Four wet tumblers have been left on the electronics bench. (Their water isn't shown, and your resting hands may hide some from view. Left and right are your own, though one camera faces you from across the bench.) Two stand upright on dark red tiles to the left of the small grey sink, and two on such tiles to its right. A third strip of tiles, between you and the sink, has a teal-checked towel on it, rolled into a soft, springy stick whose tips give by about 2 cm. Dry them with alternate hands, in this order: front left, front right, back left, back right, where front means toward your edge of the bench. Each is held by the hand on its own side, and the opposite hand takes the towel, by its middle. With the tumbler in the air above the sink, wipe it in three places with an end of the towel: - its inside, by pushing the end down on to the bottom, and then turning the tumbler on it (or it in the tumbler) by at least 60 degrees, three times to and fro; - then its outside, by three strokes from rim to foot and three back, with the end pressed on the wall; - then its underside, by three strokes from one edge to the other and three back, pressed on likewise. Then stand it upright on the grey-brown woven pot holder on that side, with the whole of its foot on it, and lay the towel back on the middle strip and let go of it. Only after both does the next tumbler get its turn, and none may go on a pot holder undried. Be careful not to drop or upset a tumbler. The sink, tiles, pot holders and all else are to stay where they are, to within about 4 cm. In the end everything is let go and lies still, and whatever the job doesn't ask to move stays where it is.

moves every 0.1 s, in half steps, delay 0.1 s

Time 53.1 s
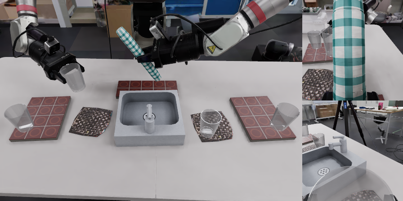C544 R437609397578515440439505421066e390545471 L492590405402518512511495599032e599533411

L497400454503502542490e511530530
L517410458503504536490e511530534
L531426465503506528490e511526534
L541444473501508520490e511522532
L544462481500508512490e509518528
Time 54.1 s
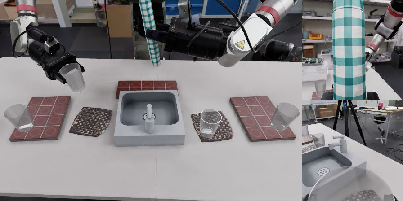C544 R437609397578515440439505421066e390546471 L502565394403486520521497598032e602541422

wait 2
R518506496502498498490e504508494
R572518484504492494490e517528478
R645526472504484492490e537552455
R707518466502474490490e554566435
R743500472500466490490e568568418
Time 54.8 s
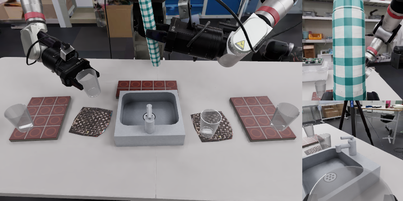C544 R457613394583515446445509417066e395552465 L502565394403485520521496598032e602541422

R748482485494464494490e574558410
R728468504490464496490e574544412
R683464517490468498490e564528426
R612472515492480500490e541514453
R544488507496492500490e516504482
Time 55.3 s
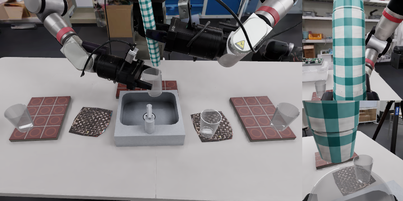C544 R511609393595510471470506405066e411564446 L502565394403485520521496598032e602541422

R510498502
hold
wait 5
R496478502498484500490
R492456504496468500490
R486424498492462500490
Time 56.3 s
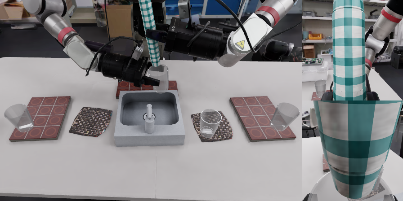C544 R514605394598509480480505402066e411562440 L502565394403485520521496598032e602541422

R484406500492460500490
R482402500490460500490
R484410500490462500490
R488434502492466500490
R490452500492472500490
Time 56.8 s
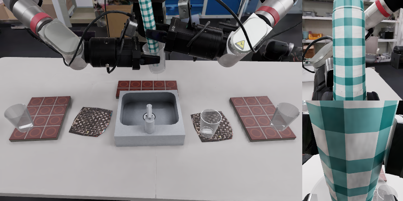C544 R510583395599508515515498401066e405546422 L502565394403485520521496598032e602541422

R494480498496486502490
R498494496
hold
hold
hold
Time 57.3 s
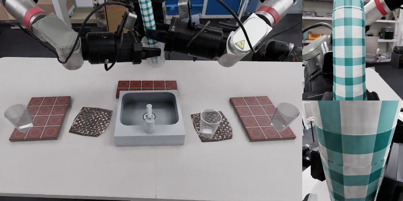C544 R509579395597510524525496403066e405542418 L502565394403485520521497598032e603542423

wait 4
R500498498504512498490 L500500500498486500490
R500498496506526500490 L500500498496472500490
R498500500506532500490 L502502502496466500490
R500498500506534498490 L502500500494462500490
R500500502508536498490 L502500500494462500490
R498500502508536500490 L502498500494462500490
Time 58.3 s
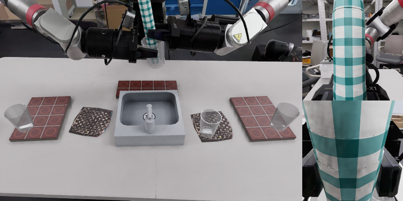C544 R509579393600509499499500400066e399545427 L502565393401486494493502600032e608544434

R498498500506534500490 L502498500494462500490
R500498500506534500490 L502498500494460500490
R500498500506534498490 L502500500496462502490
R500496502506532498490 L502498500496464502490
R500496504502504498490 L502500500500494500490
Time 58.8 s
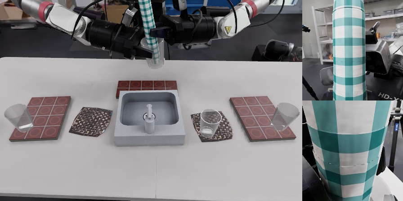C544 R509579393594510468468505405066e396550441 L502565393409485461460508591032e607550452

R502496506498478498490 L500500502506524500490
R500500500492468500490 L500502498504536498490
R502500502492464500490 L500500500504538500490
R502500502492464500490 L500502500506540500490
R502500502492464500490 L500502500506540498490
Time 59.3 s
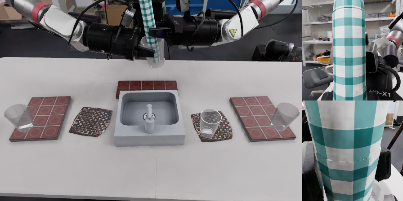C544 R509578394599508488488503401066e397547433 L502565394403485482481502598032e609546442

R500502502494464502490 L500502498504538498490
R502500502492464500490 L502502498504538498490
R502500504492466500490 L500502498504536498490
R502500504494468500490 L498502498504534500490
R502500500498494500490 L498502498498506500490
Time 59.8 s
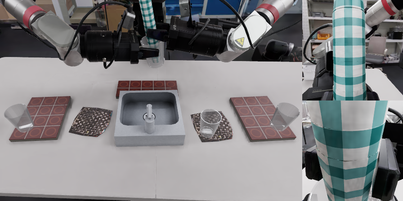C544 R509578394598509519519497402066e402542420 L502565394402485515516496599032e605541426

R502500498504520500490 L500502496494476498490
R500500502508532500490 L502500500496464500490
R500498500506536500490 L502498500494462500490
R498498502506536498490 L502500500494462500490
R498500502508534498490 L502500500494462500490
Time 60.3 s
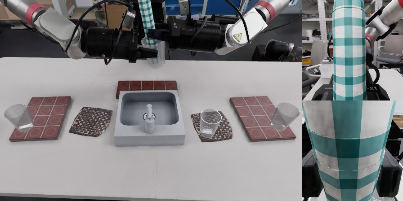C544 R509579393599509496496500400066e399545428 L502565393401486490490502599032e608544436

R500500500508534500490 L502500500494460500490
R500498500506536500490 L502498500494460502490
R500496502506534498490 L502498500496464502490
R500496502506530498490 L502498500496466502490
R500498502502504498490 L502498500500494500490
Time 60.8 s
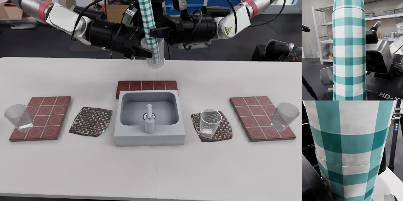C544 R509579393594510468468505405066e396550441 L502565393409484462460508591032e608550452

R502498504496478498490 L500500502506522500490
R500500500492468500490 L500500498504536498490
R502500502494466500490 L500502500504538500490
R502500502494464500490 L500502500504540498490
R500500502492462500490 L500504500506540498490
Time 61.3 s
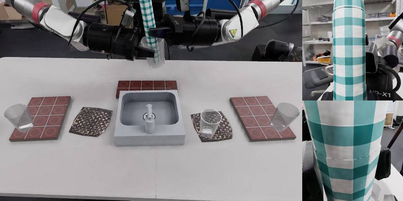C544 R509578394599508488487503401066e397547432 L502565394403485482481502598032e609546441

R500500502492464500490 L500502498504538498490
R502500502492464500490 L500502498504538498490
R502500504492466500490 L500502498504536500490
R502500502494468500490 L500502498504534500490
R502500502500494500490 L500502498500506498490
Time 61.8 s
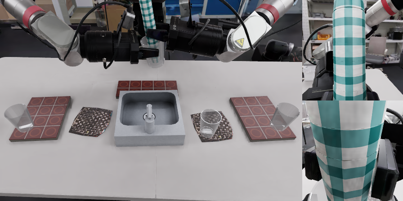C544 R509578394598509519519497402066e402542420 L502565394402485515516497599032e605541425

R502500498502522500490 L498500494494476498490
R500500502506532500490 L500500502494464500490
R500498502508534500490 L502500500494462500490
R500498502506534500490 L504500500496462500490
R498500502506534500490 L502498500496462500490
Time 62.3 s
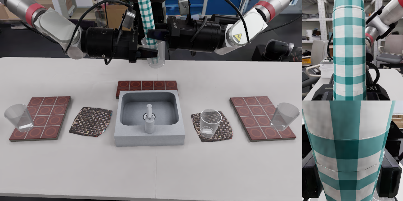C544 R509579393600509499499500400066e399544426 L502565393401486494493502600032e608543433

R498498500508536498490 L502498500494462500490
R498498500508536498490 L502498500494462502490
R500498502506534498490 L502500500494462502490
R502498500506530498490 L502500500496464502490
R502498502502504498490 L502498500502494502490
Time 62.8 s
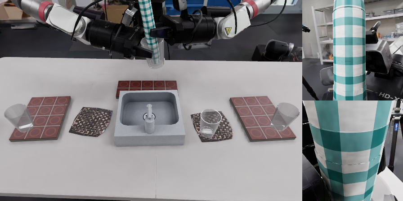C544 R509579393594510468468506406066e396550440 L502565393409485461460508591032e608550451

R502496504496478498490 L500498502506524500490
R500498500492468500490 L500502498504536498490
R500500504492464500490 L500502500504538498490
R500500504492464502490 L500502500504538498490
R500500502492464502490 L500502500504540498490
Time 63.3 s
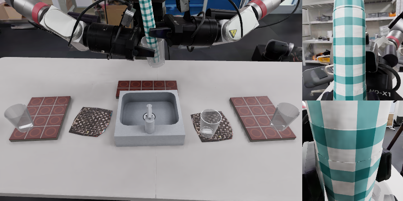C544 R509578394599508488488503401066e397546432 L502565394403485481481502598032e609545441

R502500502494464500490 L500502500504540498490
R502502502494464500490 L500502498504538498490
R502500504492466500490 L500502498504536500490
R502500502492468500490 L500502498504534500490
R502500502496482500490 L500502498502520500490
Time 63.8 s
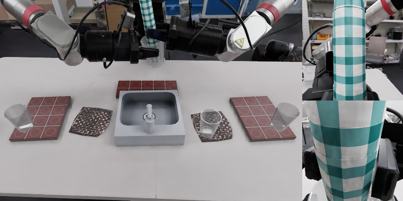C544 R509578394598509519519497402066e403541419 L502565394402485515516497599032e605540424

hold
hold
hold
hold
R502512502 L498488500500498498490
R504524500502504500490 L496476498500494498490
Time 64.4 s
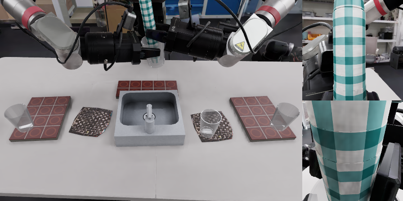C544 R509579394597509524524496403066e405541416 L502565394403485521521496598032e603540420

R506530500502508500490 L494468500498494500490
R504532500502508500490 L496470502498494502490
R504530500502506500490 L496470500498494502490
R506530498502508500490 L496470500500494500490
R506530498502508500490 L496468500498494500490
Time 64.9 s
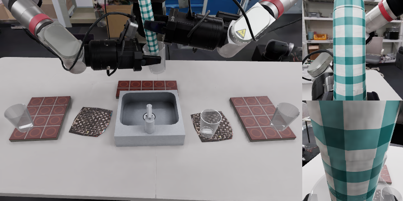C544 R510586395598509519520497402066e407546418 L501558394402486515516497599032e606537422

R504530498502508500490 L496468500498494502490
R504528496500508500490 L494468500498494502490
R504518498 L496480502
R492508498502506500490 L510494496486492494490
R482502498502510500490 L520502489474484489490
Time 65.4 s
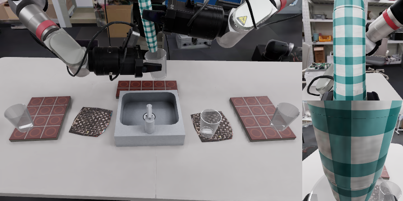C544 R511591395599509514514498401066e409550421 L500552394401487510511500599032e609533424

R476502499500512500490 L522504487470482485490
R476500499500512500490 L522508487470482485490
R476500499500514502490 L522510487472484487490
R476500499500512500490 L522510489474484489490
R478498501502510500490 L522512487472484489490
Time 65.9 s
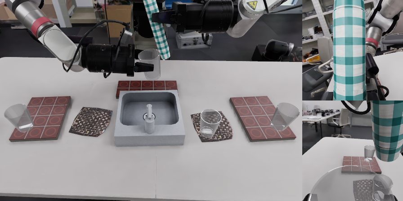C544 R505592394600509503503498400066e403549427 L506555389400501494495528596032e615528430

R478498501502510500490 L520514489474484487490
R480498501500512500490 L520516489476486487490
R480498499500512500490 L518516490476486489490
R482496498500510500490 L518516490476486489490
R482498498500510502490 L518516492476486491490
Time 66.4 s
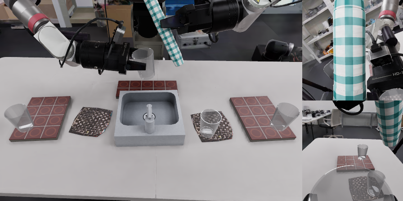C544 R501591395600509495495499400066e398548432 L511559386402510481488549586032e618527437

R482498500500510502490 L518516490476486491490
R482498500500510500490 L516518490478486489490
R484498500502510500490 L516518492478486489490
R484498498502510500490 L516518492478488491490
R484496498500508500490 L514520492478488491490
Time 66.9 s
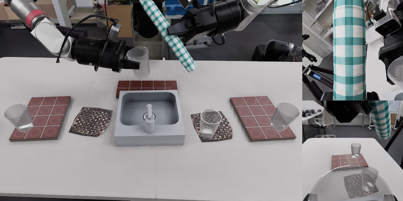C544 R497590395599509487487499401066e395547438 L515564383407514466484568571032e618531445

R486498498500510502490 L514520490476486489490
R486498500500510502490 L514520492476486491490
R486496500500510500490 L514520494476486491490
R488496498500510500490 L516522492478484489490
R490498498502510500490 L516524490478484489490
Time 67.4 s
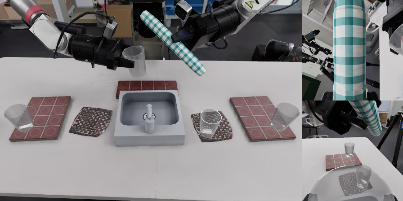C544 R494589394597510479479499402066e392547443 L519570381413514452484584552032e615539455

R490498500502510500490 L512522492476484489490
R490498500500510500490 L514524492474484489490
R490498498500510502490 L514524492474484489490
R492498498500512502490 L512526492474484489490
R494498498500512500490 L510526494472482487490
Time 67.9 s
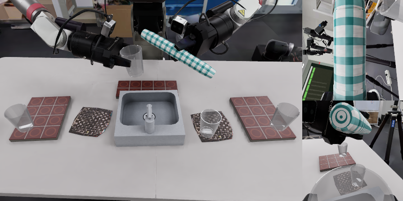C544 R492588394595510471471500404066e391547448 L522576379422509438489595528032e606550468

R496498498502512500490 L510526496472480487490
R500498496502512500490 L508524496472482487490
R502498498500512500490 L508524496470482487490
R512500496500506500490 L496514502484488492490
R520498491 L486508508
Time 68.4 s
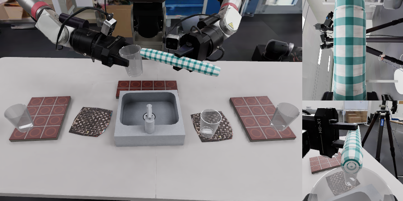C544 R492588393592510462461500408066e391548454 L523582378433500425499600501032e589561481

R512486494 L488510504496500494490
R502476500 L496522502492500486490
R498474502 L502526500494500486490
R498474500 L502524500492500482490
R498472500 L500526500489500476490
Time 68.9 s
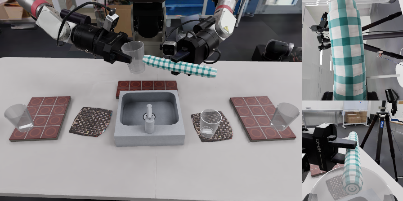C544 R493584393592510462461500408066e391548453 L522587379434503425508600496032e585562483

R500476498 L500522498491500480490
R500500498 L498496500502500502490
R500520500 L498476500509500520490
R500528500 L498468502509502526490e498500504
R502530502 L498470502509502526490
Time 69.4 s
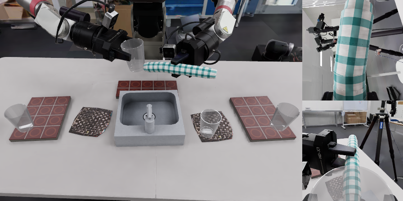C544 R493583392592510461461500408066e390547453 L522587378435504424509600497032e584562483

R502530500 L496468500509500524490
R504528500 L496468502509500524490
R502504500 L498492502500500504490
R500482502 L500516502492500482490
R498472502 L502526500489500476490
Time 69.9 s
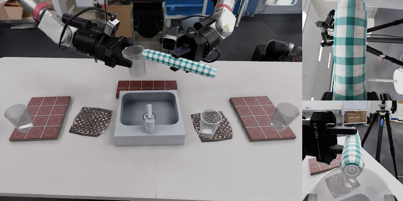C544 R494587393592511461461500408066e392549453 L521583379434499425497600501032e584562483

R498470500 L502528500489500476490
R498470500 L502528498489500474490
R498472498 L500526498489500476490
R498496498 L498502500500500498490
R500518500 L498478500509500520490
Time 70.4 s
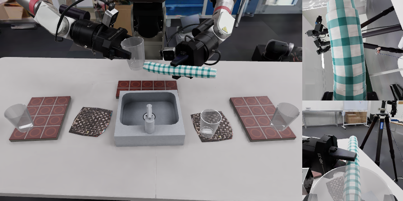C544 R493581393592510462461500408066e390546452 L522590378435506424517598493032e583563483

R500528500 L498468502509502524490
R502530502 L498468502509502524490
R502532500 L498468502509500526490
R504528500 L496468502509500524490
R502504500 L498492502500500502490
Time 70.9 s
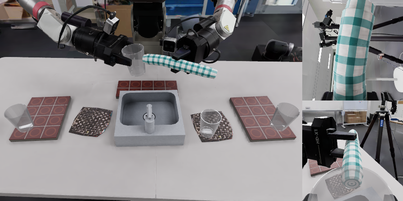C544 R493587392592510461461500408066e392549453 L522583378435499424496600502032e584562483

R500482502 L500516500492502482490
R498472502 L502526500489500476490
R496470500 L502528500489500476490
R498470500 L500528500489500476490
R498472500 L500528500489500476490
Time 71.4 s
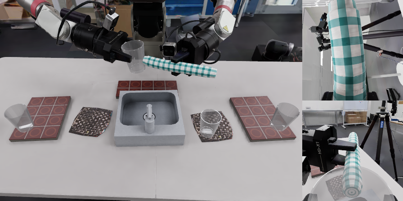C544 R493583393592511462461500408066e391548453 L522587379435504424511599495032e584562483

R500496500 L500502500500500498490
R500520500 L500478500508500518490
R500528500 L498468500509502524490
R502530500 L496468502509502526490
R502530500 L496468502509500526490
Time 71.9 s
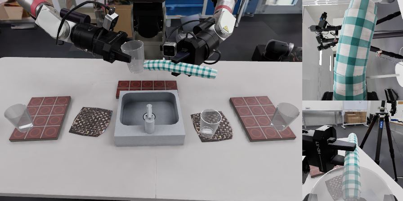C544 R493584392592510461461500408066e391548453 L522586378434502425505600499032e584562483

R502528500 L496468502509500524490
R498504504496500492490 L502490498513502522490
R492484506492500484490 L508512496515504522490
R488480504494502484490 L510520496514504518490
R488480502494502484490 L512522494514504516490
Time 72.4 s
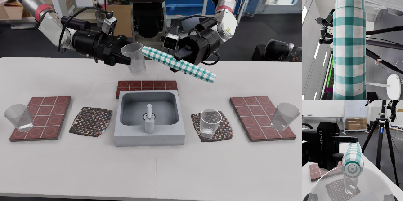C544 R493585393592502462462500408066e394551455 L522584378433497425484598510032e585562482

R488476504494502482490 L510524494514504516490
R488478504494502484490 L510524494514502516490
R490476504494500482490 L510524494514504518490
R490474502493500480490 L510526496517504520490
R490478502494502484490 L508522496514504516490
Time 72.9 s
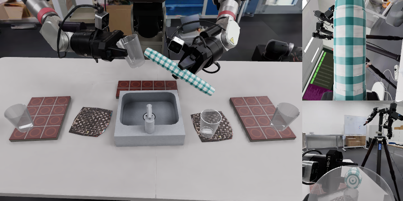C544 R490578395591485462462500408066e396554459 L525590377432497427469592525032e586563478

R492476502492502482490 L504522498514504518490
R494472500491500478490 L504526498519504524490e494508484
R496482498494502486490 L504520498514504516490
R500452496492502484490 L500482500514504516490
R504414496489500476490 L496452502519504524490
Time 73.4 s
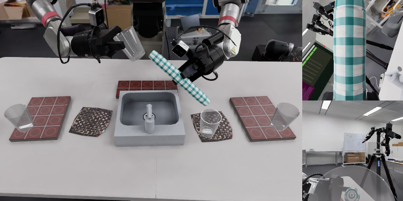C544 R489571395587468463461500408066e399557460 L526595376430496429456581539032e586564475

R512408494489500472490 L484448508521506527490
R518424490489500474490 L476456513521506525490
R514458492494500484490 L484474508512504514490
R504486496 L496490504
hold
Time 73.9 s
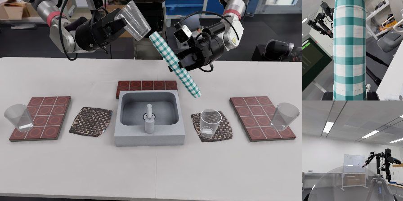C544 R492555394580450466461501408066e403560459 L523586378428494431444565552032e591561475

hold
hold
R506504496 L496496502
R512506494 L492494504
R516508496 L490492504
R516514496 L490492504
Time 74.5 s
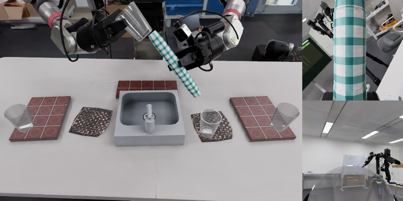C544 R493555393579449466461501408066e404561458 L522585378428494431444565552032e591561475

R516502496 L488500504496500494490
R518488496 L486506506494500486490
R522482493 L486510506489500478490
R522482493 L486510506485500470490
R516488498 L490506504491500480490
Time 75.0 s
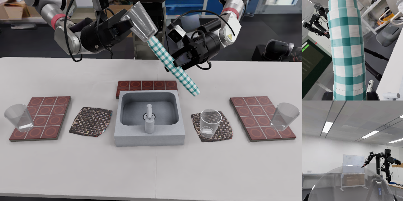C544 R497554391579450466461501408066e406563457 L519587379428499431453574548032e591561476

R498504504 L500492502502502510490
R486516508 L510486498511502528490
R488518508 L510492494509500522490
R488520508 L508488494509500522490
R484524508 L510484494513500530490
